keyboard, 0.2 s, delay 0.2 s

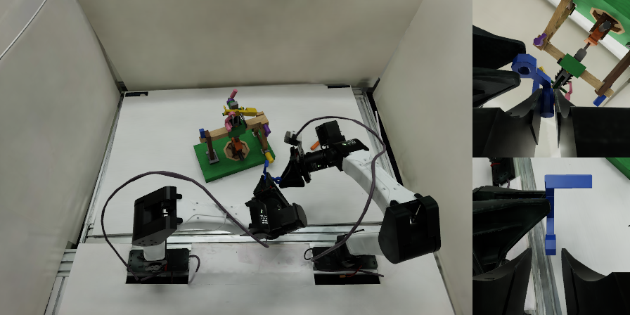R 124 776 394, -90 43 -5, 17 46 87, 33. L 76 769 396, 17 45 88, -80 59 -15, 14. Camera 964, -2 85 53, 100 3 0

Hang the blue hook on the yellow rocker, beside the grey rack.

R> d8 r14 w16 i3 e3 j1 L> l1 x14
